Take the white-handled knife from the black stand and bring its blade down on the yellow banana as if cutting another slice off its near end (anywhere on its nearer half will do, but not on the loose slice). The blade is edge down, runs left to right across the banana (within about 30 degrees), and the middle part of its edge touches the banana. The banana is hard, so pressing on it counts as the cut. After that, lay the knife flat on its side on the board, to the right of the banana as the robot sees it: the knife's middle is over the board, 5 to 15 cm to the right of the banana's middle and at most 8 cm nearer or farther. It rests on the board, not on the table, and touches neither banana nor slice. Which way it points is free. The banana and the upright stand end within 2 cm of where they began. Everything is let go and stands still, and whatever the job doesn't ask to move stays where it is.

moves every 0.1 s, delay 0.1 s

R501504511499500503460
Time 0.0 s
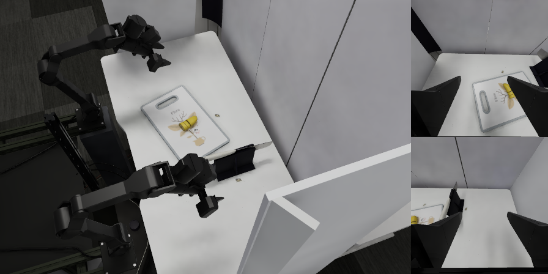C558 R509749362569567528537501407086 L463754501572563528535501406086

R503509521498500507460
R505517539495500512470
R506521550494500515492
R506523557494499517509
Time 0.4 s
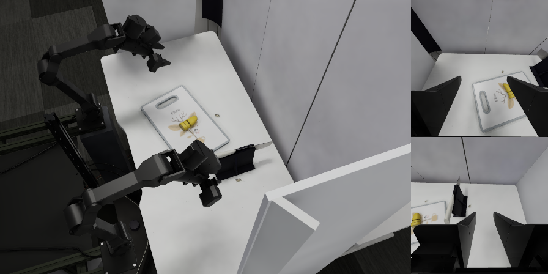C558 R510754374560576525537501407038 L463754501572563528535501406086

R507524557494500517500
R506525557494500517500
R506525556494500517500
R506527545495500515500
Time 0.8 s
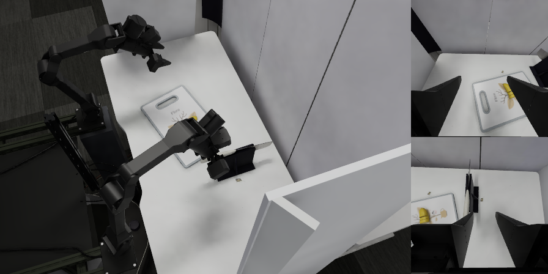C558 R513764397541590517538501407041 L463754501572563528535501406086

R504528536496500513500
R503523522498500508500
R501517514499500505500
R501509505
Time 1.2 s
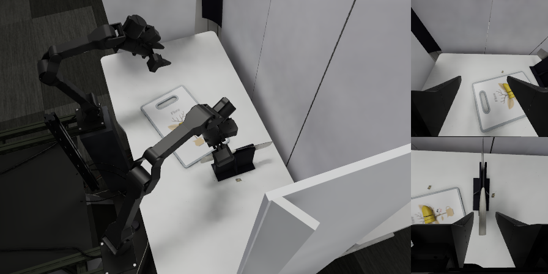C558 R514774409526596512538502407041 L463754501572563528535501406086

R501502502
hold
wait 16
R503509501
R506520502500502500500
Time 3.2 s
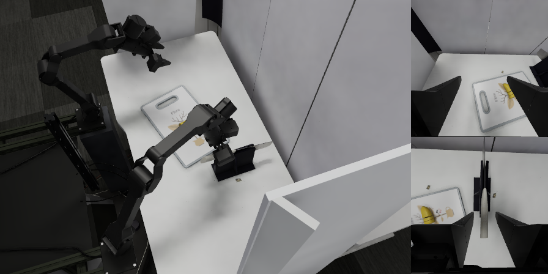C558 R514776410525596512537502407041 L463754501572563528535501406086

R507526502
R507526501
R505518500
R504512500
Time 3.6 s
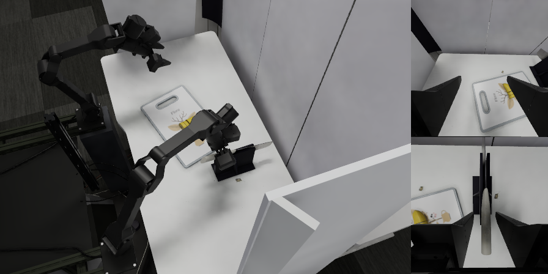C558 R516785411525596511535502406041 L463754501572563528535501406086

R502506500
hold
hold
hold
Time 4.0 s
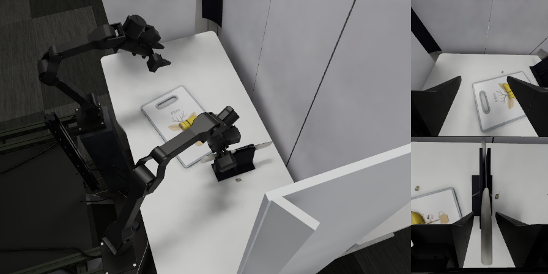C558 R517788411525596511535502406041 L463754501572563528535501406086

hold
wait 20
R499500501500500500460
R499500500500500500460
R500500500500500500474
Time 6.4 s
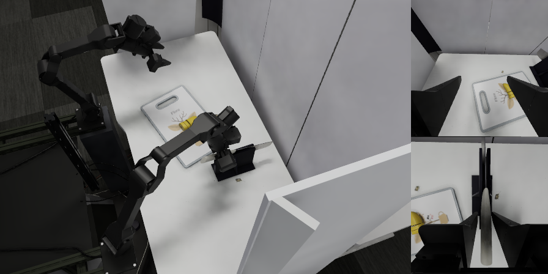C558 R517788411525596511535502406021 L463754501572563528535501406086

R501499500500500500485
R501499501501500500485
R501499499500500500485
R500487500501500497490
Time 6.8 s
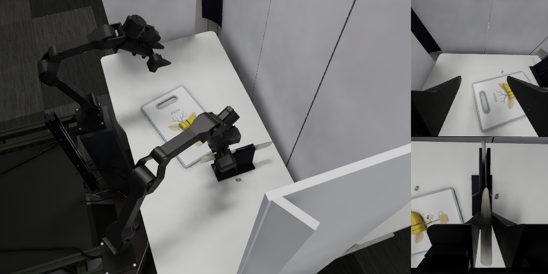C558 R517788411525596511535502406016 L463754501572563528535501406086

R501474501502500494490
R500458504504495491490
R498447507504490488490
R494466514502478491490
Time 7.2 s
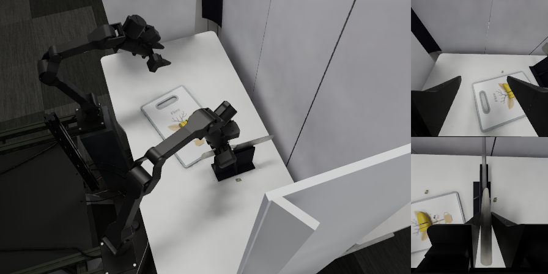C558 R517777412532593516539502408016 L463754501572563528535501406086

R490489519500468495490
R487506522499464498490
R487509522499464498490
R488509522499464497490
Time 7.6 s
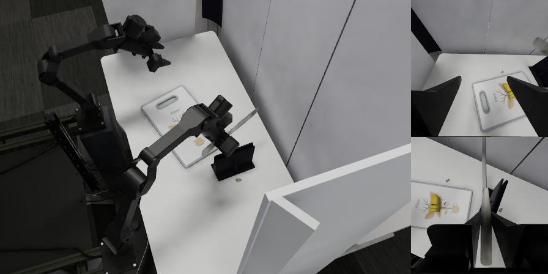C558 R513773419527591530574500432016 L463754501572563528535501406086

R488510521499464497490
R488511521499464497490
R488511522499464497490
R488510521500464497490
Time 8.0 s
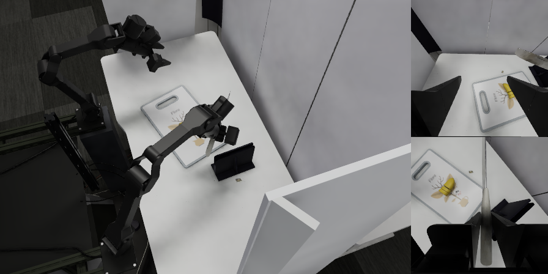C558 R508778426511591540597498476016 L463754501572563528535501406086

R487511520500464497490
R488516521501465496490
R488520521502464495490
R489530517501470497490
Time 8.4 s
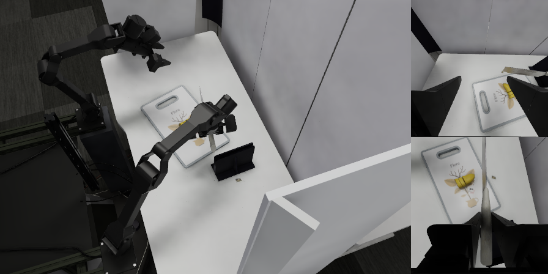C558 R503784434493590542597496525016 L463754501572563528535501406086

R492535514501477497490
R496531506499489500490
R499521503499495501490
R501508501
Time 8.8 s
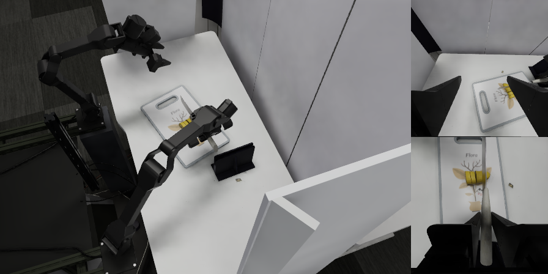C558 R499796438483590539586494551016 L463754501572563528535501406086

hold
R501498501
R502497500
hold
R500496501
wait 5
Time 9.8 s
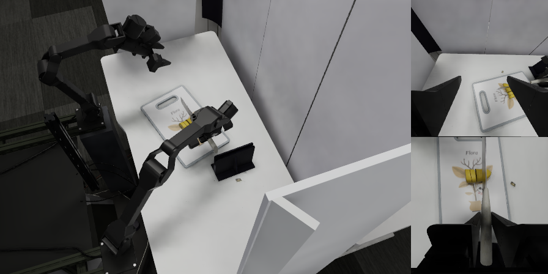C558 R499798438482590539586495551016 L463754501572563528535501406086

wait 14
R500507499
R500515497
R500515498
R500510500
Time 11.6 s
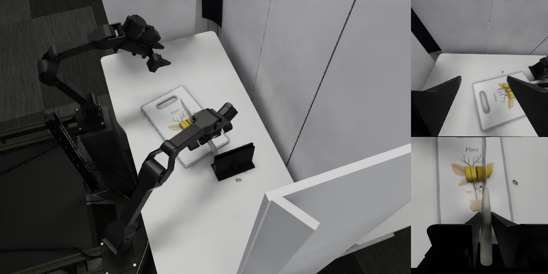C558 R499801437482590539586495551016 L463754501572563528535501406086

R500507501
R501509500
R501505500
R500502500
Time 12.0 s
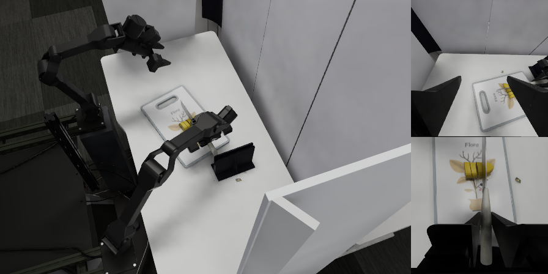C558 R499804437482590539586495551016 L463754501572563528535501406086

hold
R500502500
hold
hold
hold
hold
R499502500
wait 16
R501488499
R499476500
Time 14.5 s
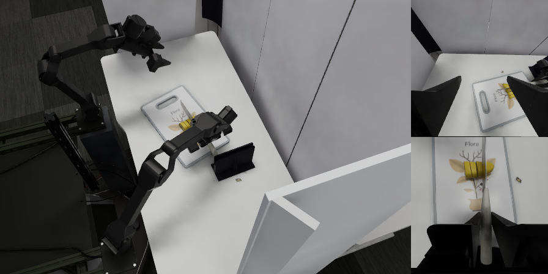C558 R499804437482590539586495551016 L463754501572563528535501406086

R495469498499514504490
R489470496497527508490
R486483495496535511490
R486492495498536512490
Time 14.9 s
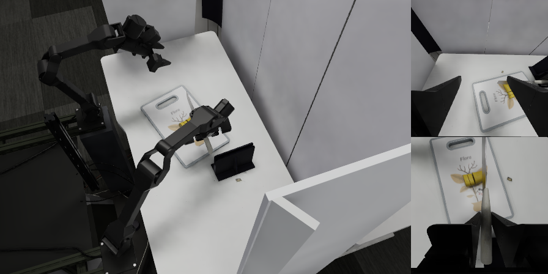C558 R497793436486591540596502529016 L463754501572563528535501406086

R486500495500536513490
R487502495501536513490
R488502495503536514490
R489503496505536514490
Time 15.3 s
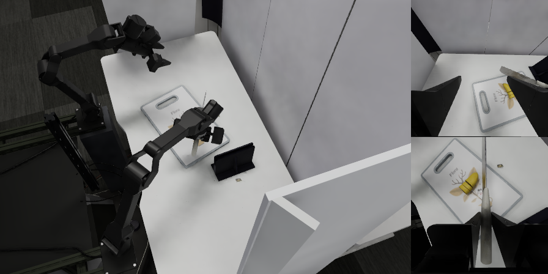C558 R491793434493590543596518479016 L463754501572563528535501406086

R490506497507534514490
R492509497509534515490
R492512498512533515490
R494516498514532514490
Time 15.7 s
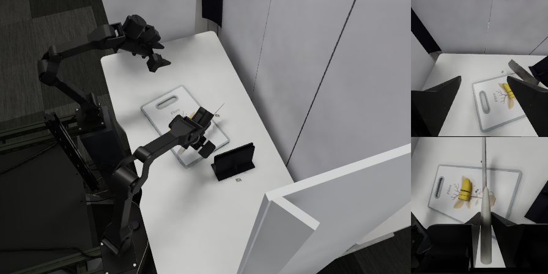C558 R488795433501585553571537440016 L463754501572563528535501406086

R494524499515527512490
R495531498515522511490
R498528499511512507490
R499522501507504504490
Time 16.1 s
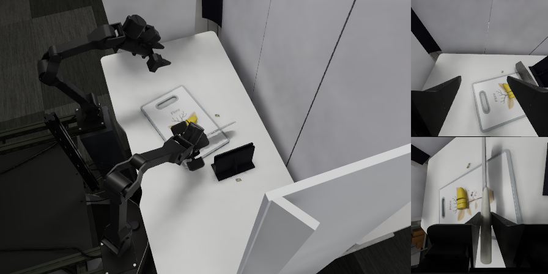C558 R486805432510575566539558428016 L463754501572563528535501406086

R500514501504500502490
R501512500503500502490
R501506500
R500504499
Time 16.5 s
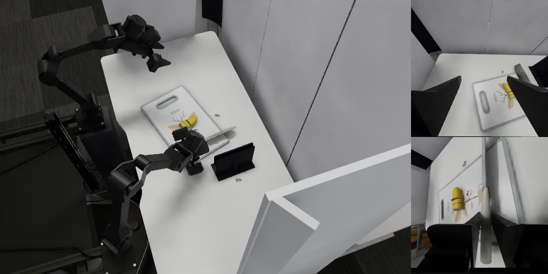C558 R486811432510571570536563431016 L463754501572563528535501406086

R501500500
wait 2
R499500500500500500525
R499501500499500500525
R501500500500501500523
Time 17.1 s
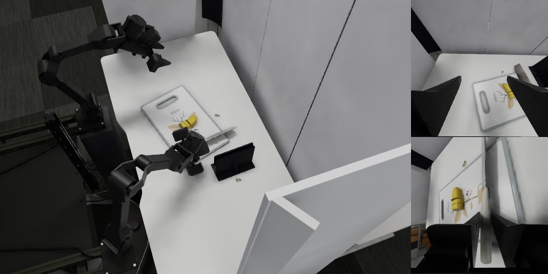C558 R486811432509571570536563431027 L463754501572563528535501406086

hold
hold
hold
hold
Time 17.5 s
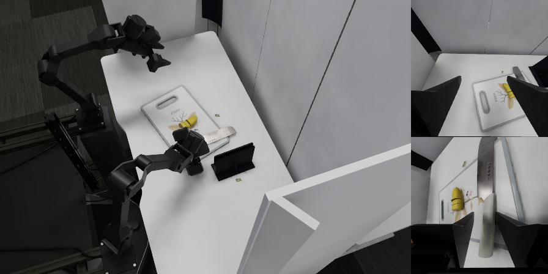C558 R486811432510571570536563431040 L463754501572563528535501406086

hold
R499492492
R497484486
R495470479497499499500
R495462474494499497500
R497458479490500494500
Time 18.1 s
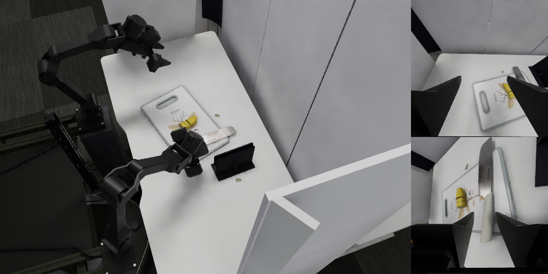C558 R484802426510572569536562430040 L463754501572563528535501406086

R499461484487500493500
R499472490489500494500
R498481494493500496500
R499494497496500498500
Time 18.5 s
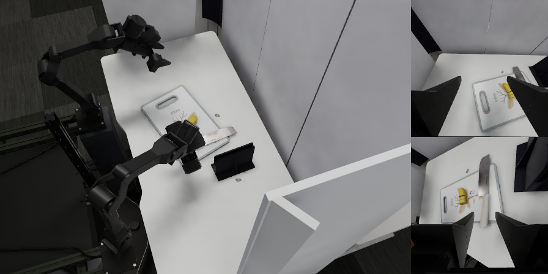C558 R484789420516580558542547423040 L463754501572563528535501406086

R500498499
hold
hold
hold
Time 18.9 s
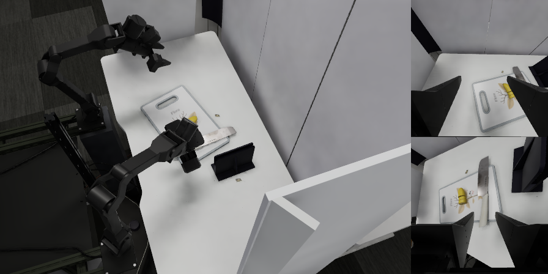C558 R484787420517581556542545421040 L463754501572563528535501406086

hold
hold
hold
hold
